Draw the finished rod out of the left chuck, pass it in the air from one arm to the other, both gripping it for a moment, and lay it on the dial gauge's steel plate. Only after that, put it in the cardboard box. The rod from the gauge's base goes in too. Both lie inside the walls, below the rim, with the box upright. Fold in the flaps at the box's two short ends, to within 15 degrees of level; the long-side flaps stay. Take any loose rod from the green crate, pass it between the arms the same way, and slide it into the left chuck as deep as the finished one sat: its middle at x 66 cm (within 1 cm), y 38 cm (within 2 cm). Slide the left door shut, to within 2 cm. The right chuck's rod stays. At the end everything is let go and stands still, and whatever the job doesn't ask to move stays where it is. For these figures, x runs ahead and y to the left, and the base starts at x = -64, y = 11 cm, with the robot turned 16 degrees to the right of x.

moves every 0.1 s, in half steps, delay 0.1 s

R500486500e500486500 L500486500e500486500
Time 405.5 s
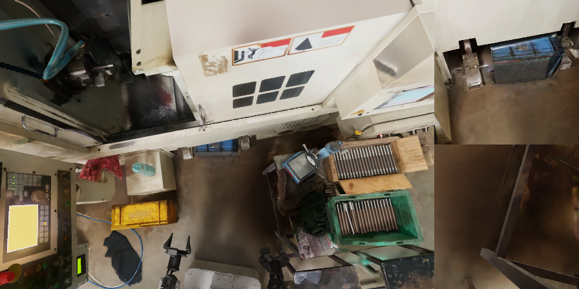C576 R542816185504584555585469543089e512807058 L422811200511537592599500488089e408799042 E500524

R498474500e500472500 L504470502e504472502
R498462500e500460500 L504458502e504460502
R500458500e500456500 L504452502e504456502
R500456500e500456500 L502452502e502456502
R500456500e500454500 L500452500e502456500
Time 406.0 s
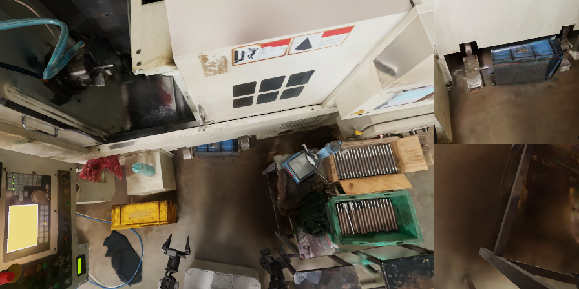C576 R542810185504584555585469543089e512802058 L422806200511537592599500488089e408793042 E500524

R500456500e500454500 L500452500e502454500
R498456500e502454500 L502452500e502454500
R500456500e502454500 L502452502e502454502
R500456500e500454500 L502452502e500456502
R498456500e500454500 L500454500e500456500
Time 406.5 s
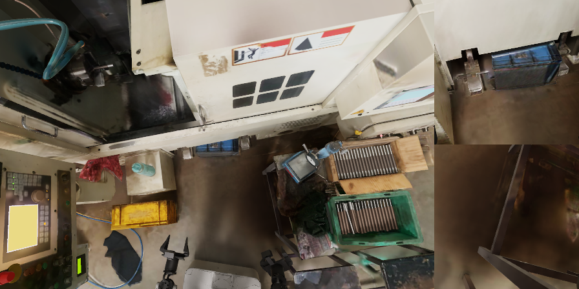C576 R542801185504584555585469543089e512793058 L422797200511537592599500488089e408785042 E500524

R498456500e500456500 L500454500e502454500
R500456500e500454500 L502452500e502456500
R500456500e500454500 L502452500e502454500
R498456500e500454500 L502454500e502454500
R498456500e500454500 L500454502e500456502
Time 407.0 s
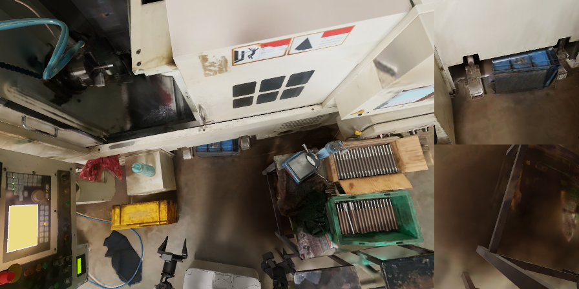C576 R542793185504584555585469543089e512785058 L422788200511537592599500488089e408776042 E500524

R498456500e500454500 L500452502e500456502
R500456500e500454500 L502452500e502456500
R500456500e500454500 L502452500e502454500
R500454500e500454500 L500454500e502454500
R500454500e500454500 L500452502e502456502
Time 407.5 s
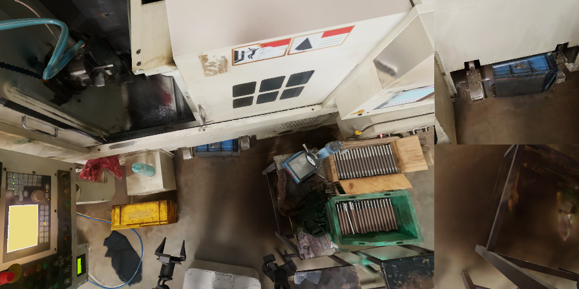C576 R542784185504584555585469543089e512776058 L422779200511537592599500488089e408767042 E500524

R500454500e500454500 L502452502e500456502
R500456500e500454500 L502452502e500456500
R500456500e500454500 L500454500e502454500
R500454500e500454500 L500452500e502454500
R500454500e500456500 L502452500e502456500
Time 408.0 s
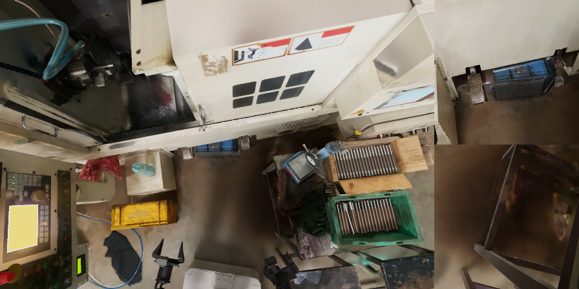C576 R542775185504584555585469543089e512767058 L422771200511537592599500488089e408758042 E500524

R500454500e500456500 L502452500e500456500
R498456500e500454500 L500454500e500456500
R498456500e500454500 L502454502e502454502
R500454500e500454500 L502452502e502454502
R502454500e500454500 L500452500e502454500
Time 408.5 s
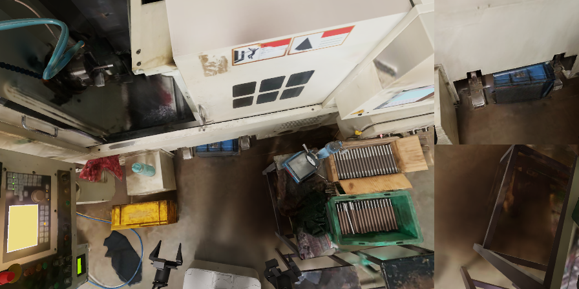C576 R542766185504584555585469543089e512758058 L422762200511537592599500488089e408750042 E500524

R500454500e500454500 L500454500e502454500
R498456500e500454500 L502454500e500456500
R500456500e500456500 L502452502e500456500
R500456500e500454500 L502452502e502456502
R500454500e500454500 L502452500e502454500
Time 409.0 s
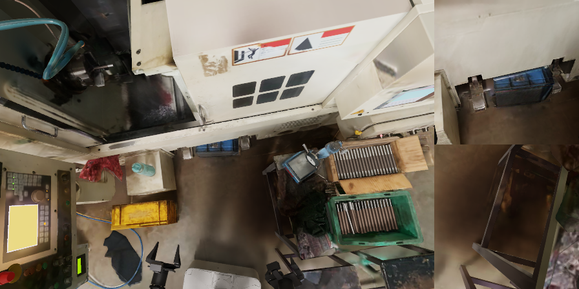C576 R542758185504584555585469543089e512750058 L422753200511537592599500488089e408741042 E500524

R500454500e500454500 L500452500e502454500
R500454500e500454500 L500452500e500454500
R500456500e500454500 L502452500e502456500
R500456500e500456500 L502452500e502456500
R500456500e500454500 L500454500e502456502
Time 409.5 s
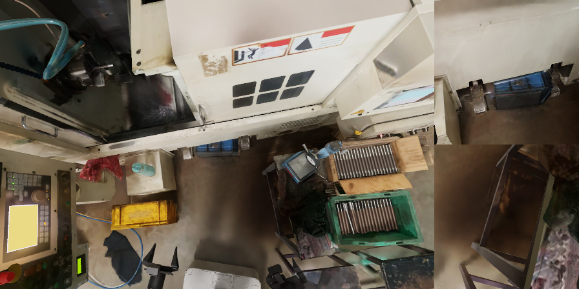C576 R542749185504584555585469543089e512741058 L422744200511537592599500488089e408732042 E500524

R500454500e500454500 L500454502e500454502
R500454500e500454500 L502452502e500454502
R500454500e500454500 L502452502e502454502
R500456500e500454500 L500452500e502454500
R500456500e500454500 L500452500e502454500
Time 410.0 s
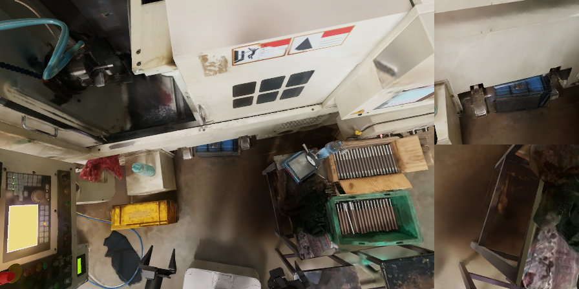C576 R542740185504584555585469543089e512732058 L422736200511537592599500488089e408723042 E500524

R500454500e500456500 L502454500e500456500
R500454500e500456500 L502454500e500456500
R500462500e500462500 L500460500e502462500
R498476500e500476500 L500474500e502476500
R498488500e500488500 L502486500e502488502
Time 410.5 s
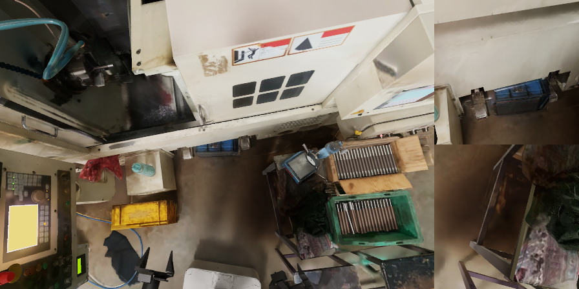C576 R542732185504584555585469543089e512724058 L422728200511537592599500488089e408716042 E500524

R500494500e500494500 L502494502e502494502
R502496500e500496500 L500494502e502498502
Re500496500 L500494500e500498500
L502496500
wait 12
B505499502
B510499503
B514498504
B518497504
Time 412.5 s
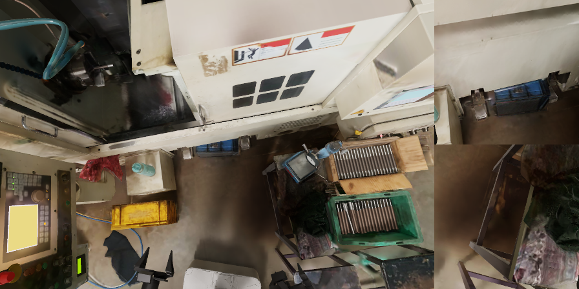C576 R542731186504584555585469543089e512723059 L422727201511537592599500488089e408715043 E500524

B519496505
B519496505
B519496505
B519496505
B519496505
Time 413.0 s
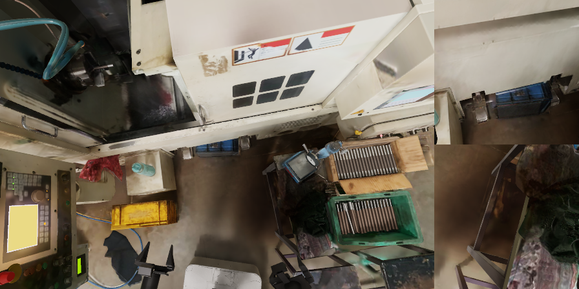C576 R542731192503584555584469544089e514723065 L422727206510537592599500489089e410715048 E500524

B520496505
B520496506
B520496506
B519496505
B519496505
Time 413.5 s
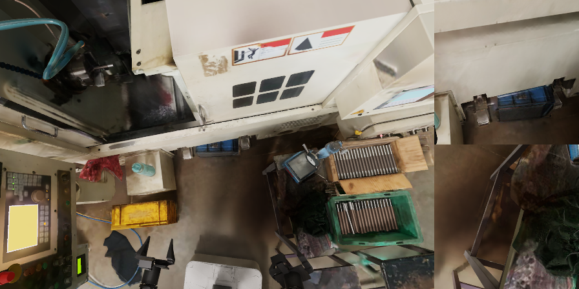C576 R542731199502584555584469545089e516723071 L422727211509537592600500491089e412715053 E500524

B519496505
B519496505
B519496505
B519496505
B519496505
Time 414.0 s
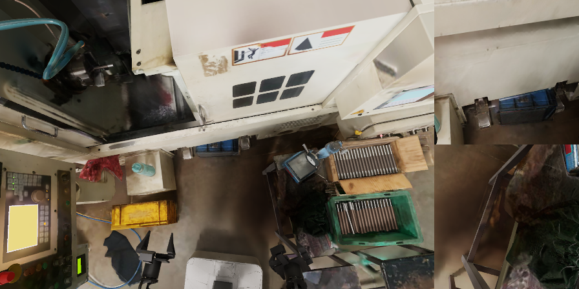C576 R542731206501584555583469546089e517723078 L422727217507537592600500492089e414715058 E500524

B519496505
B519496505
B519496505
B520496505
B520496505
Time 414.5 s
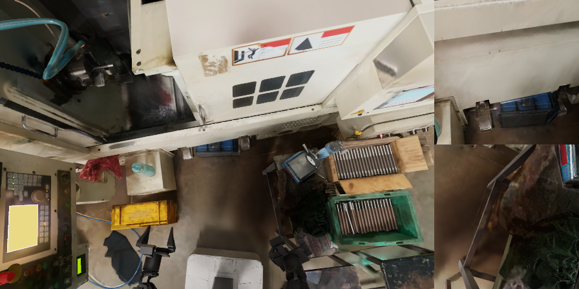C576 R542731213501584555582469547089e519723084 L421727222506537593600500493089e416715063 E500524

R500496500 B520496506
B519496506
B519496505
B519496505
B519496505
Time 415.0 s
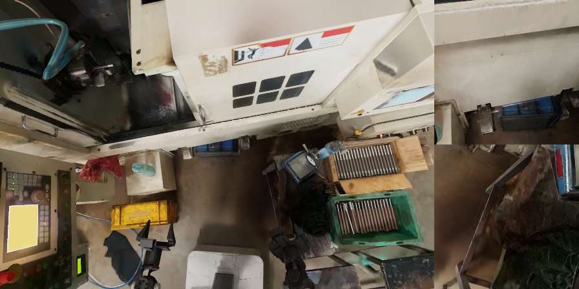C576 R541731220500584555582469548089e521723091 L421727227505537593600500495089e418715068 E500524

B519496505
B519495505
B519495505
B519495506
B519496506
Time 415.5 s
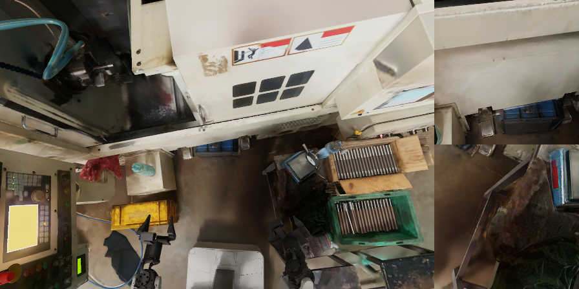C576 R541731227499584555581469549089e522723097 L421727232504537593600500496089e419715073 E500524

B519496505
B519496505
B520496505
B520496505
B520496505
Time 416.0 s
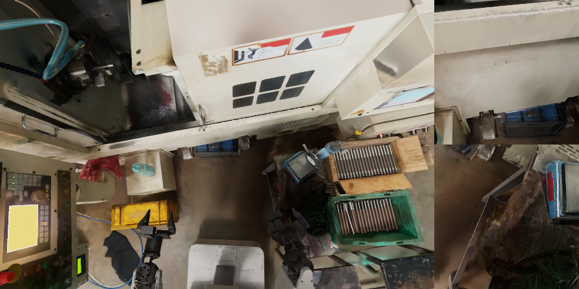C576 R541731234498584555580469551089e524723104 L420727237502537593600500498089e421715078 E500524

B519496505
B519496505
B519496505
B519496505
B519496505
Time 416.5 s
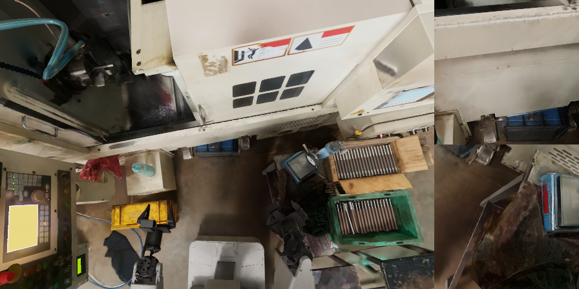C576 R540731241498584555580469552089e525723111 L419727242501537593600500499089e423715084 E500524

L500496500 B519496505
B519496505
B519496506
B519496506
B519496505
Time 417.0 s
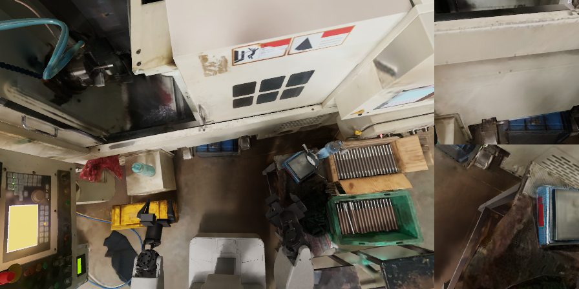C576 R539731247497584555579469553089e526723117 L419727248500537593600500500089e424715089 E500524

B519495505
B519495505
B519495505
B519496505
B519496505
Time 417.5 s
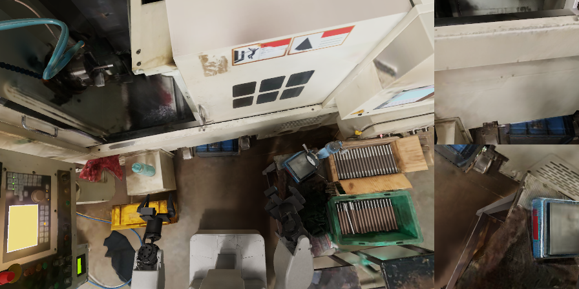C576 R539731254496584555578469554089e527723124 L418727253498537593600500502089e426715094 E500524

B519496505
B519496505
B519496505
B519496505
B519496505
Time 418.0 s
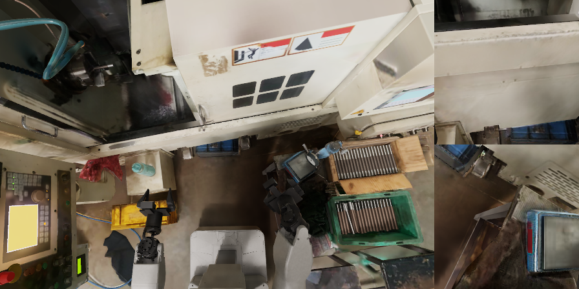C576 R538731261495584554577469555089e528723131 L417727258497537593600500503089e427715099 E500524

B520496505
B520496505
B520496506
B519496506
B519496505
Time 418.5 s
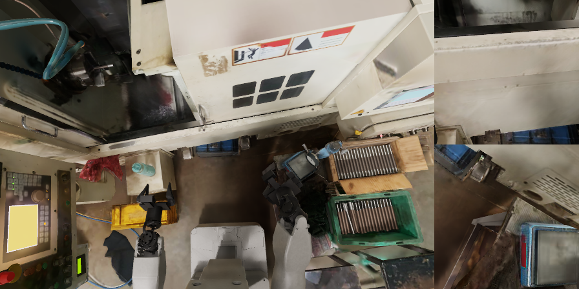C576 R537731268495584554577469556089e529723137 L416727263496537593600500505089e429715105 E500524

B519496505
B519496505
B519496505
B519496505
B519496505
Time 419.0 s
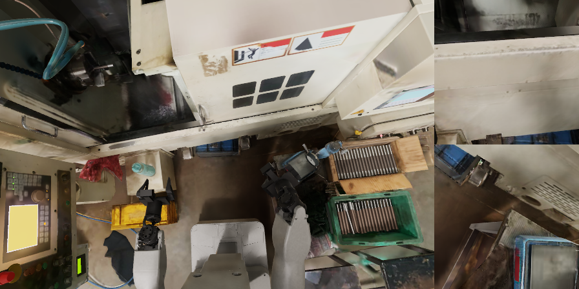C576 R536731275494584554576469557089e530723144 L416727268494537593600500506089e430715110 E500524

B519497505
B519497505
B519497505
B519497505
B520497505
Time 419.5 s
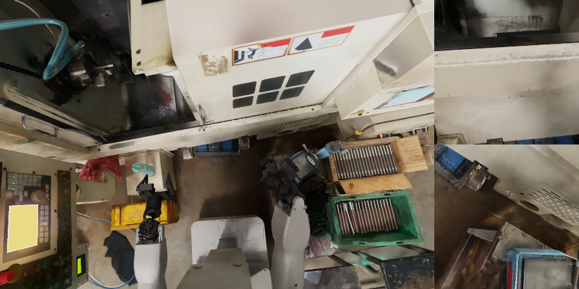C576 R535731281493584554575469558089e531723151 L415727273493537592600500507089e432715115 E500524

B520497505
B520497506
B520498506
B519498505
B514499504
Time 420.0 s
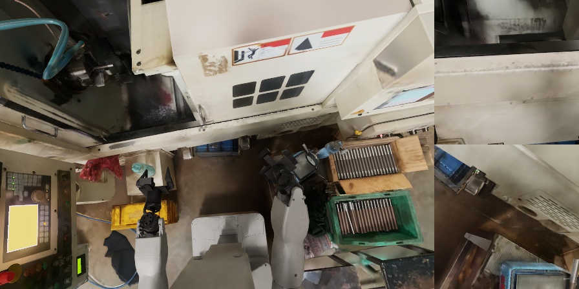C576 R534731288492584554574469559089e532723157 L414727278492537592600500509089e433715120 E500524

B509499502
B505500501
hold
hold
E450637
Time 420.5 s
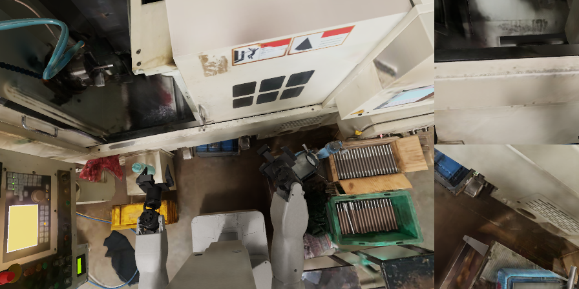C576 R534731291492584554574469560089e532723160 L414727280491537592600500509089e433715123 E499527

E450637
E476592
E499522
hold
hold
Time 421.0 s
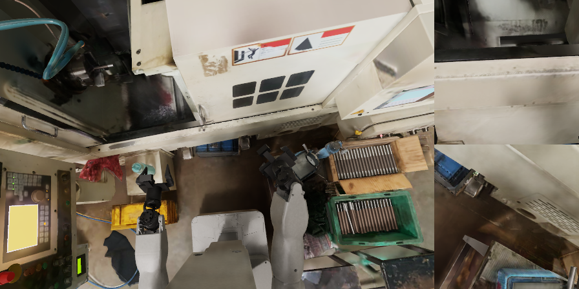C576 R534731291492584554574469560089e532723160 L414727280491537592600500509089e433715123 E490552

L500498502e500498502
L500498506500502502500e498500506
L499498512500502506500e495502510
L497500520501504508500e491506519
L498500528501504510500e488508527
L499500534501506512500e486510531
L499500540501508514500e483512537
